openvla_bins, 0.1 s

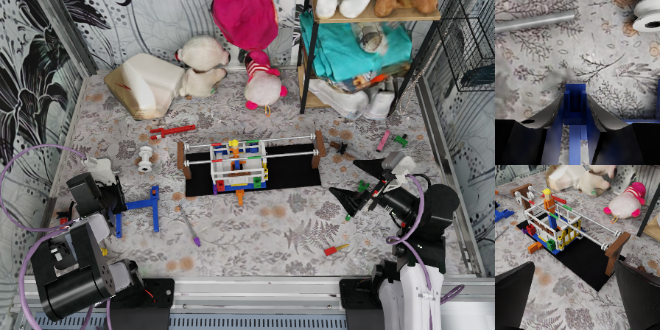R 224 25 814, -74 -58 35, 68 -65 34, 89. L -374 92 1041, -9 -34 94, 99 -14 4, 23. Camera 963, -3 -49 -87

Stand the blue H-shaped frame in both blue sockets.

122 123 130 111 121 142 237 130 128 121 125 129 129 0
